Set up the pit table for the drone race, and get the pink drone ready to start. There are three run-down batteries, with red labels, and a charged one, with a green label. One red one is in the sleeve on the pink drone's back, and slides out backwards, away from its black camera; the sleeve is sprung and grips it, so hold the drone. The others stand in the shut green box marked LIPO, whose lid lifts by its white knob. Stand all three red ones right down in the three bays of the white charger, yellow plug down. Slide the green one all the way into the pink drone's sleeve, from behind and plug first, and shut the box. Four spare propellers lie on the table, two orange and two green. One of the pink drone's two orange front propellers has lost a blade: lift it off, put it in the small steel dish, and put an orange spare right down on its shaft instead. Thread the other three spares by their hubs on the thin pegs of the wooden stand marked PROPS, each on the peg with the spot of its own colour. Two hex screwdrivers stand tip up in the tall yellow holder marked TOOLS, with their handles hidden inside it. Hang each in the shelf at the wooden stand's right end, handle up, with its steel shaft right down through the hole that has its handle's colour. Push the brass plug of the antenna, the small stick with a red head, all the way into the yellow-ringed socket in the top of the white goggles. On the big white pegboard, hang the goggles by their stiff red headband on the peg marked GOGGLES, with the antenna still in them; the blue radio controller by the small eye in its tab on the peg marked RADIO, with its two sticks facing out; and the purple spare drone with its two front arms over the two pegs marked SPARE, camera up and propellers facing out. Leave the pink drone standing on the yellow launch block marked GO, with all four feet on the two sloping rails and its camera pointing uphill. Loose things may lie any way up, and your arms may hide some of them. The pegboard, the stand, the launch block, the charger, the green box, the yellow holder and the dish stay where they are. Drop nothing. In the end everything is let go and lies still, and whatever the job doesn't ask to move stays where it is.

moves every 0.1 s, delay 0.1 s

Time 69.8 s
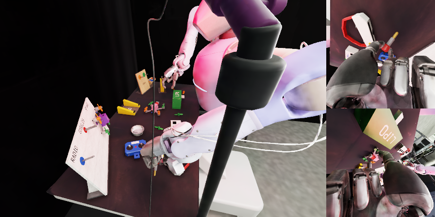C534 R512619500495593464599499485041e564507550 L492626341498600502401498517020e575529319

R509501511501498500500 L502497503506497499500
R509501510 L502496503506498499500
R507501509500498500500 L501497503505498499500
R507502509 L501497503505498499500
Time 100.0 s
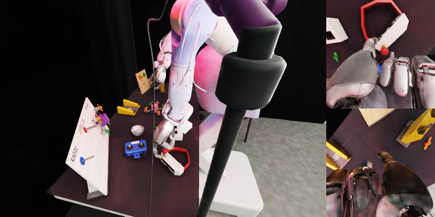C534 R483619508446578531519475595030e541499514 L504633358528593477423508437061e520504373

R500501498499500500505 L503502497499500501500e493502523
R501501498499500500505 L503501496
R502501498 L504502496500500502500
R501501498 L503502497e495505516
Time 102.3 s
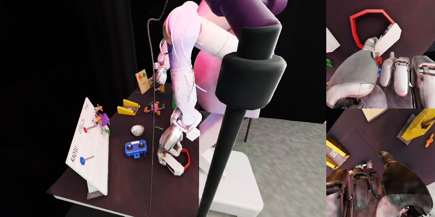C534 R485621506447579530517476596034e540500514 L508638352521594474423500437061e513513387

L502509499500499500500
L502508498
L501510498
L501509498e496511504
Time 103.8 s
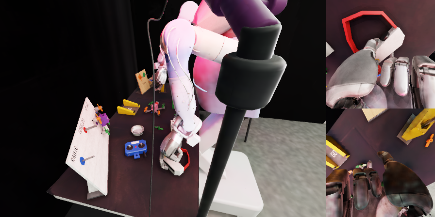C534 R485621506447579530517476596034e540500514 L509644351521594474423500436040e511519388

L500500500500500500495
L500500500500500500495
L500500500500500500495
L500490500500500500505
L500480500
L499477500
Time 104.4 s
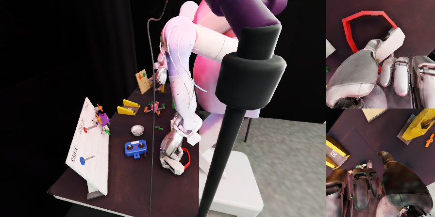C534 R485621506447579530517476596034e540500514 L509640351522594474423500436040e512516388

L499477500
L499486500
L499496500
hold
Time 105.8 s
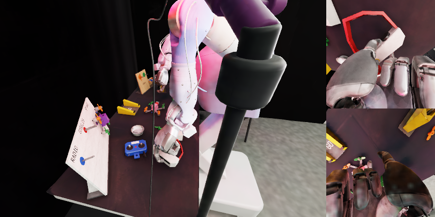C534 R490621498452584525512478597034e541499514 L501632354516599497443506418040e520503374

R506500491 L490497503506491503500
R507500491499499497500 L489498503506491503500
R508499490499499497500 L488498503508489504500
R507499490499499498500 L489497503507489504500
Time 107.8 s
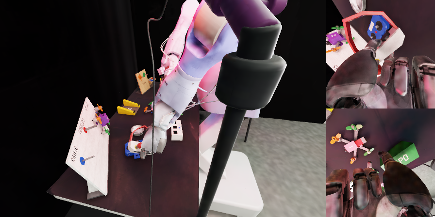C534 R505621478464592514501486599034e542499515 L478626359474587542504544410040e534507345

R509500490498498497500 L487497503508489504500
R507500492498499498500 L490498502506491503500
R507499492499499498500 L490497503506491503500e502505495
R509499490499499497500 L488497503507489504500
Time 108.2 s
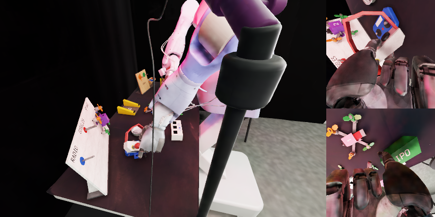C534 R509621474468594511499488599034e541500516 L472625361462580546515555418040e536511340

R508500490499498498500 L488497503507490504500
R508501490498498498500e499504505 L489498503507490504500
R509501490498499498500e499505507 L488497503507489504500
R507500493499499498500 L491498502506491503500e500505498
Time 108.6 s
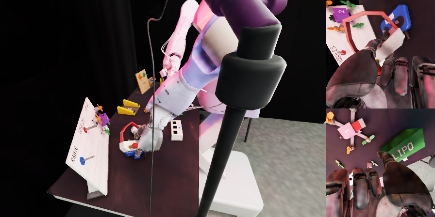C534 R513621470470595508497490599034e541501516 L468624362451573548524564427040e537515337

R507501492499499498500 L490497502506491504500e499504499
R509501490499498497500 L487497503507490504500
R508501492499498498500 L489498503506491503500
R508501492498499498500e498505504 L490498503506491503500
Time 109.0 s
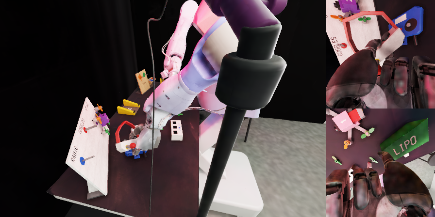C534 R516621466473596506494492600034e540502517 L463622363440565547530572437040e537518336

R509502490498499498500e498506505 L488497503507489504500
R507502492499499498500 L490497502506490504500e497503501
R507503492499499498500 L490498502507490504500e495501503
R508506492499499498500 L487496503507490504500
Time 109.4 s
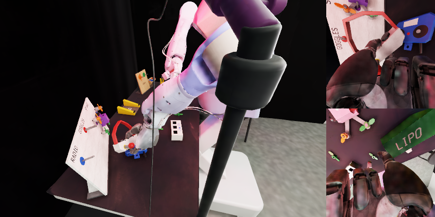C534 R519623462476597504493495600034e539504517 L458621364430557543534580450040e537521335

R506506493499499498500 L490497502506491503500
R505507494499499498500 L490498503506491503500
R506508493499499498500e495512504 L488498503507489504500e494503504
R506507493e495512505 L489497502506491504500e494500505
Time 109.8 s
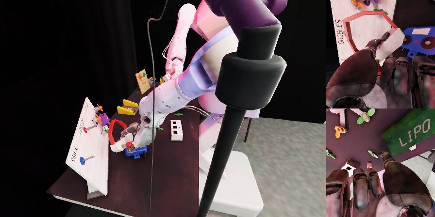C534 R522625459479598502491496600034e537507516 L454620365422550537537585463040e536524335

R506508494499499499500 L489497503506491504500
R506509494499498499500 L488497503507489504500
R505508494499499499500 L490497503506491503500
R504508495499499499500 L491497503506492503500
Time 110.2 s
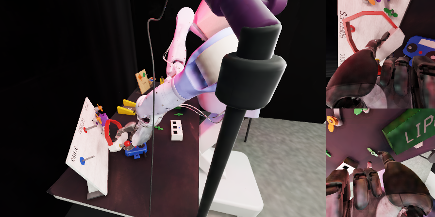C534 R524629457480598501490497599034e535511516 L450619367415543530537590476040e534525336

R503508497 L490498503506492503500
R503508497499500499500e496511504 L491498502505493503500e493499506
R503508497e497512505 L492498502504493503500e494498506
R502507498500499499500 L492497502504494503500
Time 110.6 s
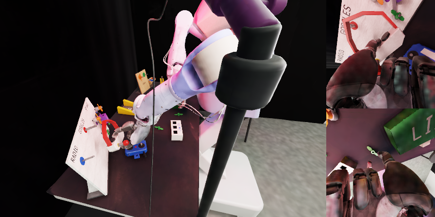C534 R526633456481598500489498599034e533515516 L446618368410536523534593489040e532526338

R501506498 L493498502504495502500
R502505498 L494498501503495502500
R502505498 L495499502503495502500
R501505499499500500500 L495499502503496502500
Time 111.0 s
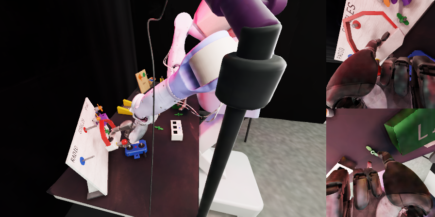C534 R526635455482598499489499599034e532517516 L444618368407533518533594496040e531527339

R501504499 L495498501502496502500
R501503499 L497499500502497501500
R501503499 L497499501502498501500
R501503499 L497499501502497501500e495495506
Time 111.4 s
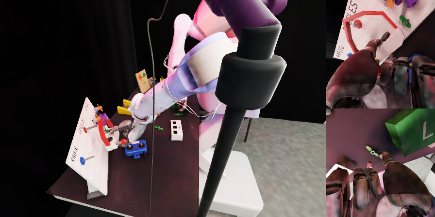C534 R527636454482598499489499599034e531519516 L443617369406531515531595500040e530527340

R500503500500499499500 L496499501502497501500e494494507
R500504500e499506504 L495498502502497501500
R502504499e499507504 L496498501502497501500
R501503499 L496498501502497502500
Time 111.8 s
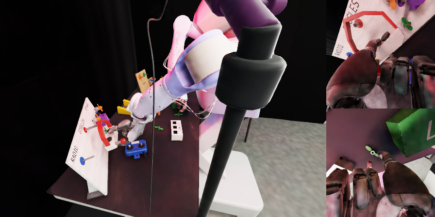C534 R527638454483599499488499599034e531521516 L441617369405530511530595504040e528526342

R500503499 L496499501502497502500
R500504499 L496499501502497501500e495496507
R501504499 L496499501502497501500e494494508
R501503500 L496498502502498501500
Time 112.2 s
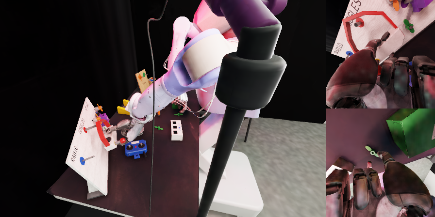C534 R528639453483599498488500599034e530522516 L439617369404527508528596508040e527526343

hold
hold
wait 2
L499500499499501501500
L497501498
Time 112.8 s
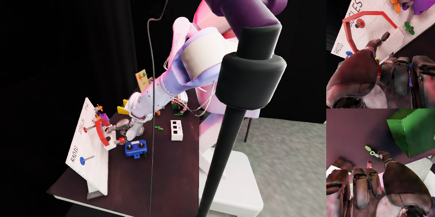C534 R528640453483599499488499599034e530523516 L439617369404526508527596508040e526526344

L497502498499501501500
L498501499
L498500499e496495507
L497500499e495494508
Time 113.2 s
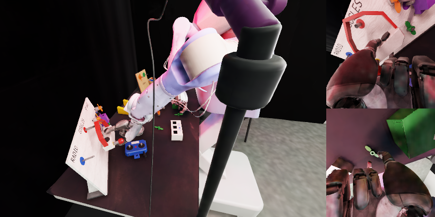C534 R528640454483599499488499599034e530523516 L438617369404526508527596508040e525525345

L496500500
L497501499
L497501499
L496501499
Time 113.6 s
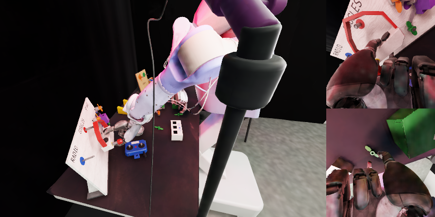C534 R528640454483599499488499599034e530523516 L437617368404526508526596508040e524524347

L496501499
L497501499e496496507
L497501499e495496508
L496500499
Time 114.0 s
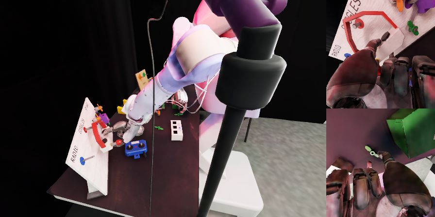C534 R528640454483599499488499599034e530523516 L435618368404526508526596508040e523524348

L497500499
L497501499
L497501499
L497501499
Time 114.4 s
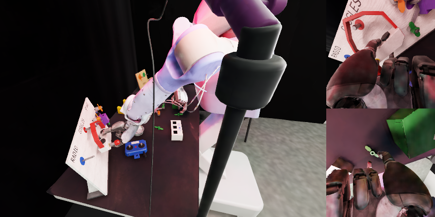C534 R528640454483599499488499599034e530523516 L434618367404526508526596508040e522524350

L496501499
L497501500
L498501500
L497501499e497497506
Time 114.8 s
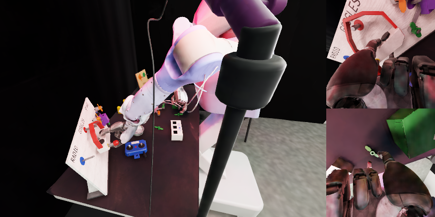C534 R528640454483599499488499599034e530523516 L433619367404526508526596508040e521524351

L496501498e496497507
L496500499
L498500499
L498501499
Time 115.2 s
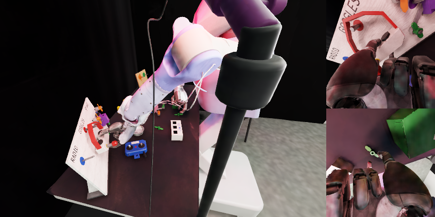C534 R528640454483599499488499599034e530523516 L431619367404526508526596508040e520524352

L497501499
L496501499
L496501499
L498501500
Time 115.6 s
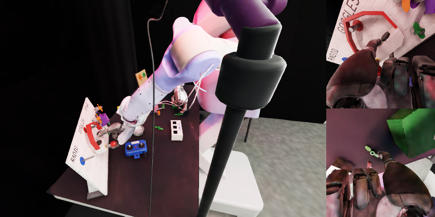C534 R528640454483599499488499599034e530523516 L430619366404526508526596508040e520525353

L499501500
L498502499
L498503499
L499502500
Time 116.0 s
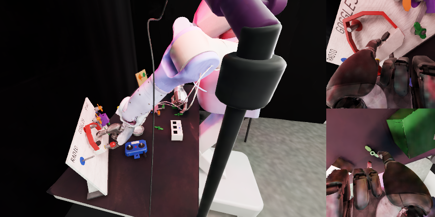C534 R528640454483599499488499599034e530523516 L429620366404526508526596508040e519526353

L500502500
L500503500
L500504500
L500502500
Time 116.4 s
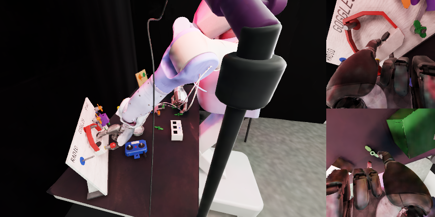C534 R528640454483599499488499599034e530523516 L429621366404526508526596508040e519526354

hold
hold
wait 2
L500500500500500501514
L500500500500500501509
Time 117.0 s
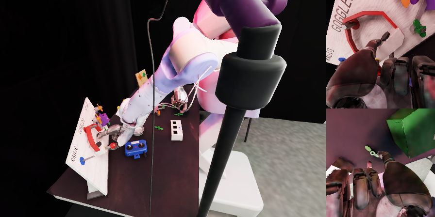C534 R528640454483599499488499599034e530523516 L429621366404525508526596508041e519527354

L500500500499500500515
L501500500500500500512
L501500500500500500507
hold
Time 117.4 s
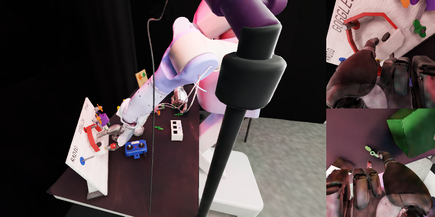C534 R528640454483599499488499599034e530523515 L429621366404525508526596507055e519527354

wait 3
R499506498499499499500
R498511497
R499511498
R499511499
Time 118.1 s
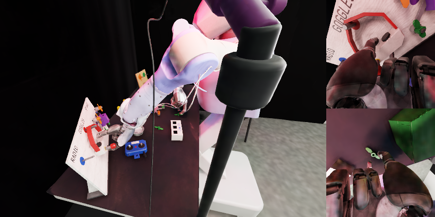C534 R527644453483599498487500599034e529526514 L429621366404525508526596507055e519527354

R499512499
R500507499
R501503499
R500502499
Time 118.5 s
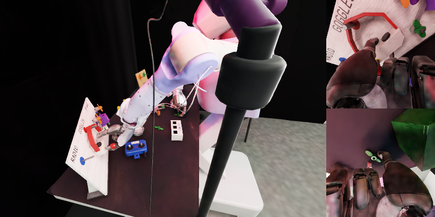C534 R526647453484599498487500599034e528529514 L429621366404525508526596507055e519527354

R500504499500499500479
R500506500500499500479
R501504500500500500485
R501502500500500500495
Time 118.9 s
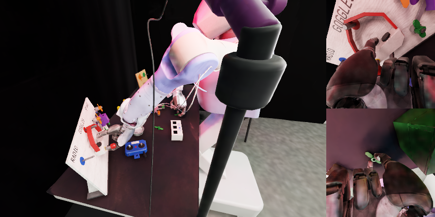C534 R526648452483599497487500599013e528530513 L429621366404525508526596507055e519527354

hold
hold
hold
R501491500
R501481500
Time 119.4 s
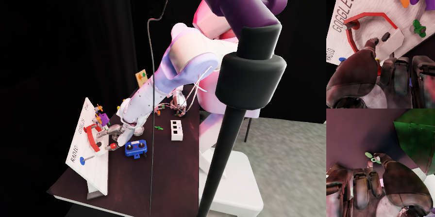C534 R527647453484599498486500599013e528528514 L429621366404525508526596507055e519527354

R499476500
R500476501
R500487500
R500497500e501500505
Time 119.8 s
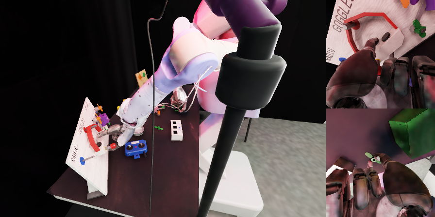C534 R526638453483599498487500599013e530523515 L429621366404525508526596507055e519527354

Re501503504
hold
hold
hold
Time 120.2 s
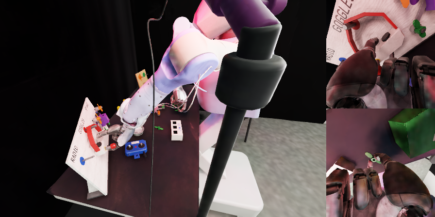C534 R526638453483599498487500599013e531523517 L429621366404525508526596507055e519526353

R497496502497506496500 L506499500
R493492505494511493500 L511498500
R493493505495509494500 L509497500
R494492505495509494500 L509497501
R493490505494512492500 L512497501
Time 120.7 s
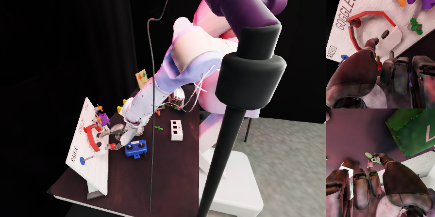C534 R524635455494599491504509599013e533523524 L435620367404525508526596507055e521524351

R494493504495510494500 L509497500500501500500
R494493504495509494500 L508498503498504500500
R493491505494511492500 L511499506497506500500
R494493504495509494500 L509499505497505500500
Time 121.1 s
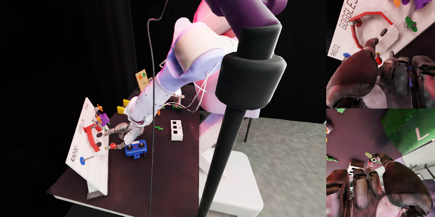C534 R521632457501599485519515597013e535524529 L439620368404526513527596503055e523523350

R494493504495509494500 L507500505497506501500
R492491505494512493500 L508500508496507501500
R494492504495509495500 L506500506497505500500e498493506
R494492504495509494500 L504501507496507500500e497493508
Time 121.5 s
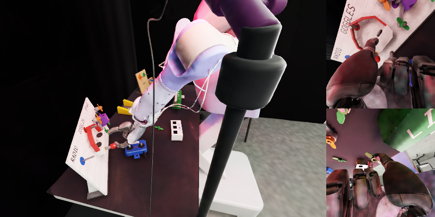C534 R519629459507597477534519592013e538525535 L441620371405526519526597496055e523521350

R492491505494512492500 L505501510495509500500
R494493505495509494500 L505501507497507500500
R494493505495509495500 L504501507497507500496
R493491505494511493500 L505502509496508500500
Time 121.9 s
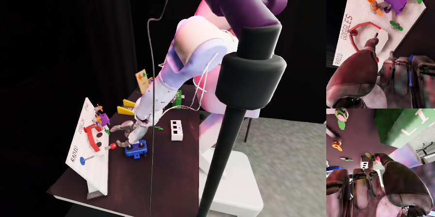C534 R516625461514593467552522583013e542527540 L444620374409528530525596486055e522519352

R492490506493512492500 L506502510495509500500
R492490506494513492500 L506502510495509500500
R495495504497508495500 L504501506497505500500
R495495505496507494500 L504501506497506500500
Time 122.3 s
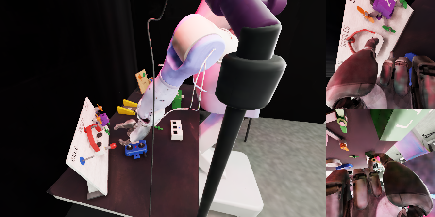C534 R513622463517590459564522573013e545529545 L446621377412530536523595478054e521518354

R493492507493511492500 L505501508495509501500
R495494505495509494500 L504501507497506500500
R495494505496509493500 L504501507497506500500
R493492507494511491500 L505501509495508500500
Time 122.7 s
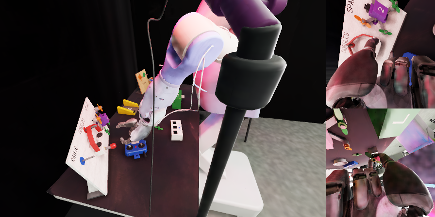C534 R511619465519584449577519561013e549531548 L448621380416532544520593470054e520517356

R493493509493513490500 L506501510495509500500e496495511
R493493510493513489500 L506502510495510500500
R496495506495507494500 L504501506497506500500
R495496506495507494500e512510510 L504501506497505500495
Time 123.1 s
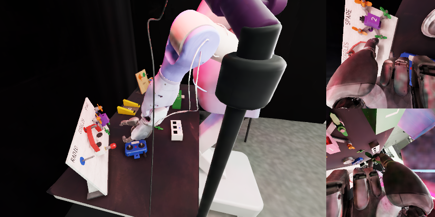C534 R508616469521575437588513545013e554534553 L450622384422535552515591461053e519515360

R493494508493511490500e516512513 L505502508496508500495
R493494511493513489500 L506502510495510500500
R493493510493513489500 L506502510495509500500
R496496506495508493500 L503501506497505500500
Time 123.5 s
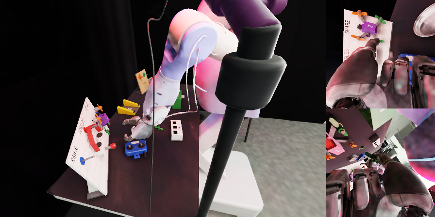C534 R505613472520565427596502529013e559537557 L452623388429539558510588454049e518514363

R496497507495507493500 L503501506497506500500
R494495509493510490500 L505501508496508500500
R494495511493512489500e517511510 L507502509495509500500
R494495511493512488500e518512510 L507502510495509501500
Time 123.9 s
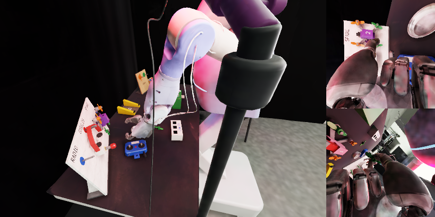C534 R503612475518556419598492516013e563539559 L454623391435542563505585448049e518513365

R494496512492512488500 L506501510495509501500
R494496512492512488500 L506502509495509500500
R494496512492512488500 L506502509495509500495
R494496512492511488500 L506502510495509500495
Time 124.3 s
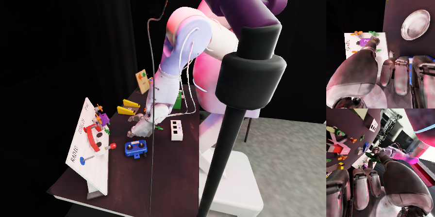C534 R500610480511543410597475500013e569542562 L457624395443546568497581442046e517512369

R495497512492511488500 L506502510495509501500
R495497512491511488500e514507505 L506502509495509501500e499500502
R495497513491511488500e514507505 L506502509495509501500e500500501
R494497513492511488500 L506502509495509501500
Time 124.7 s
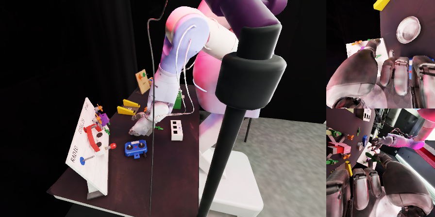C534 R498608486503529404590457489013e574543564 L459625399452551571487577437044e516512372

R497498507495507492500 L504501506497506501500
R497498507495506493500 L504501506497505501500
R495498511493509490500 L506502508496507501500
R495498513492511488500 L506502510496509501500e499501501
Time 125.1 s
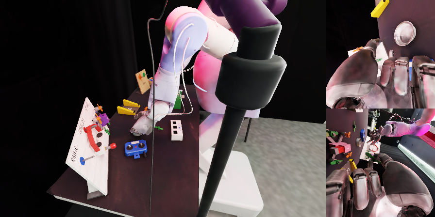C534 R496607490492519402579441483013e578544565 L461625403460555573478572434044e515511374

R495497512492511488500 L506502510496509502500e500502499
R495497512492511488500 L506502509496508502500
R495497513491511487500 L507502510495508502500
R495497513491511488500 L507502509495509502496
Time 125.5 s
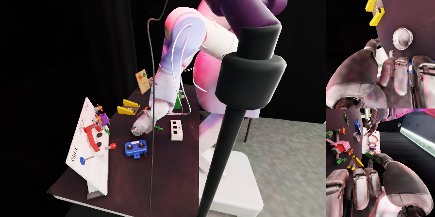C534 R493606495479509403563425479013e582544566 L464626407467559574467567433043e515512376

R495496512492511488500 L506503509496509502500e499502499
R495497513492511488500 L506503510496508502500e500503495
R494497513492511488500 L507502509496508502500
R494497513492511488500 L507502509496508502500
